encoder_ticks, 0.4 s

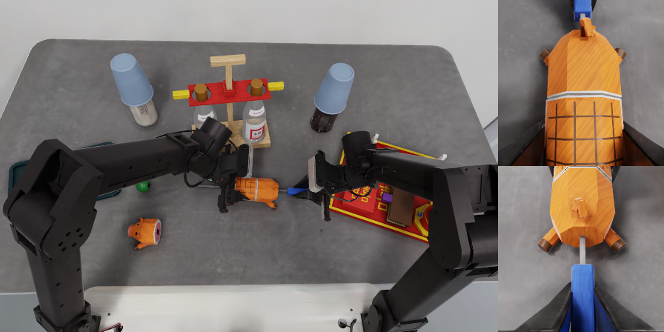R joints 5 102 50 -26 -45 -78, 299 -155 27, 4 71 -70, 100 -6 0, 16. L joints -36 116 73 -23 28 52, 307 -27 30, -3 -59 -81, -100 6 -1, 54. Camera -2 -12 747, 46 -3 -89, -1 -100 3
2105,3210,2620,1749,1537,1165,16,1635,3369,2878,1784,2363,2642,54

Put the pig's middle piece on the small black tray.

2105,3210,2621,1750,1538,1170,0,1739,3314,2801,1743,2388,2753,13
